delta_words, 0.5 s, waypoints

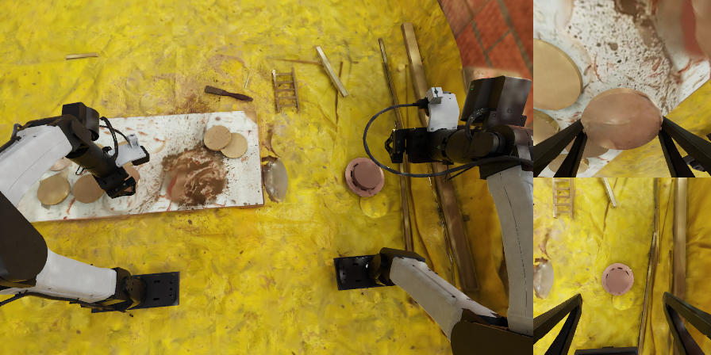R 333 506 242, -2 89 46, 100 -2 8, 98. L -377 674 200, 1 100 -8, 65 -7 -75, 83. Camera 719, 2 95 30, 100 -2 0

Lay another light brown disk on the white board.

R tipaway 0 open 1 L left 18 down 17 near 6 tipaway 2 ccw 1 tipleft 2 close 7
